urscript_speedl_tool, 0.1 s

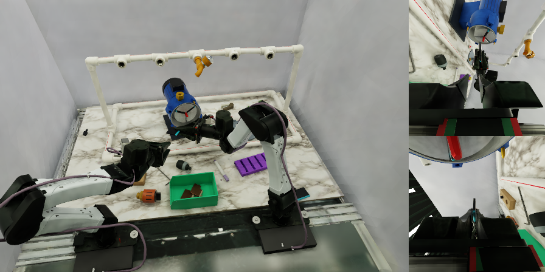R -100 714 771, -96 1 28, -6 97 -24, 6. L -145 699 661, 22 29 93, 13 -95 27, 26. Camera 886, 0 70 72, 100 0 0

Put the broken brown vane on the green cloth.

speedl(in_tool([0.000, 0.000, 0.000, 0.00, 0.00, 0.00]), a=5) # right
rq_move(255) # right
speedl(in_tool([-0.001, 0.006, 0.055, 0.00, 0.00, 0.00]), a=5) # left
rq_move(176) # left
